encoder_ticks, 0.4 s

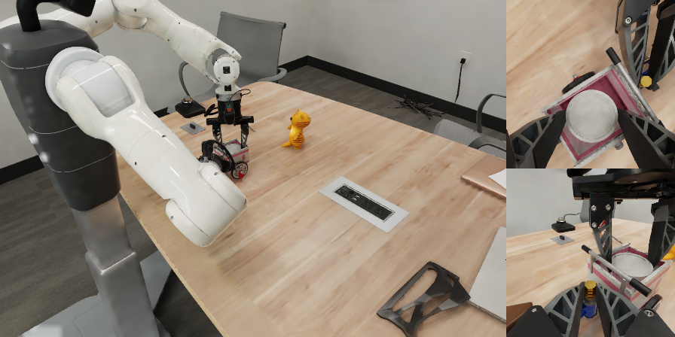R joints -78 -23 23 -118 41 -11 -12, 342 -62 82, 65 69 -32, 73 -68 1, 12. L joints -13 -90 45 -69 -51 2 -53, 421 -60 94, -15 -19 -97, -76 65 -1, 55. Camera -241 -856 752, 56 59 -58, 72 -69 0
1165,1782,2312,707,2509,1927,1909,12,1903,1024,2563,1267,1471,2068,1448,55

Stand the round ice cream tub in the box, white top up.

1164,1782,2310,706,2508,1928,1905,24,1903,1024,2563,1267,1471,2068,1449,70
